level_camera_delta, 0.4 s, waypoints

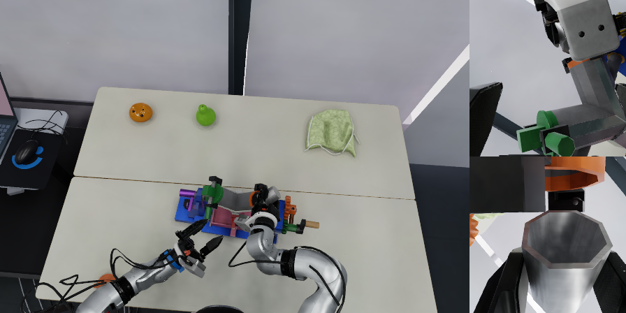R 98 879 351, 21 35 92, -64 -66 39, 39. L -56 890 250, 80 -23 55, 42 87 -26, 81. Camera 1109, 0 88 47, 100 0 0

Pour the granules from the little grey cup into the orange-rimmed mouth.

R502499501501501499461 L500500500500500500501
